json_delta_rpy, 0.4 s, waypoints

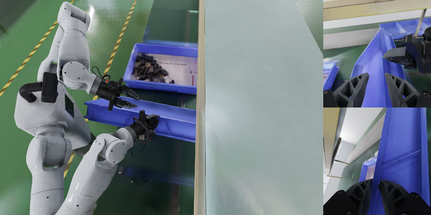R 428 -161 373, 78 44 -43, -14 -56 -82, 15. L 357 -90 433, 78 -38 -49, -48 -87 -9, 27. Camera 355 -491 1038, 14 49 -86, 96 -28 0

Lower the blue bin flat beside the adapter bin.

{"right": {"position": {"x": -5.0, "y": -25.7, "z": -11.5}, "rotation": {"roll": -0.7, "pitch": -0.2, "yaw": -1.0}, "grip": 0.00}, "left": {"position": {"x": 4.0, "y": 13.2, "z": 5.4}, "rotation": {"roll": -2.4, "pitch": 0.2, "yaw": 0.2}, "grip": 0.36}}
